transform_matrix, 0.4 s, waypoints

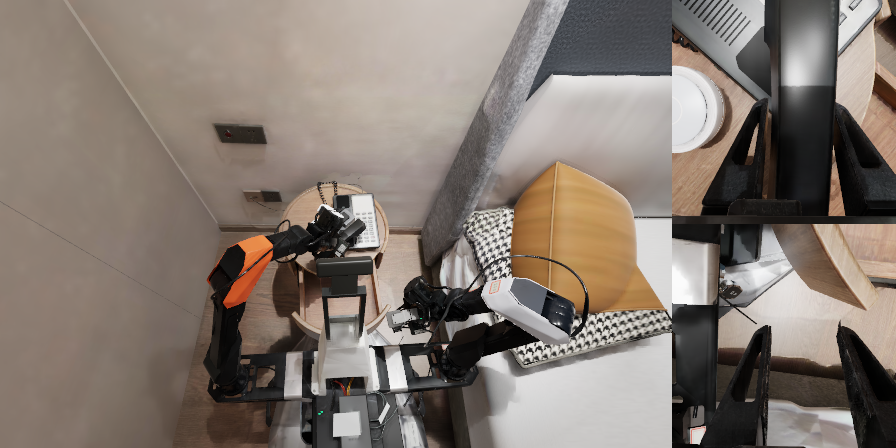R 106 -182 154, 10 40 -91, 98 12 16, 40. L 340 -14 244, 40 -44 -80, -75 -66 -2, 37. Camera -99 28 1119, 50 -3 -87, -6 -100 0
right matrix: -0.173 0.980 0.096 0.106 0.910 0.122 0.396 -0.182 0.376 0.156 -0.913 0.154; gripper: 0.040
left matrix: 0.518 -0.755 0.402 0.340 -0.611 -0.656 -0.443 -0.014 0.598 -0.016 -0.801 0.244; gripper: 0.037

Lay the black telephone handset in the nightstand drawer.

right matrix: -0.174 0.980 0.096 0.106 0.910 0.123 0.396 -0.182 0.376 0.156 -0.913 0.154
left matrix: 0.177 -0.977 0.121 0.252 -0.814 -0.214 -0.540 -0.002 0.554 -0.003 -0.833 0.234; gripper: 0.000
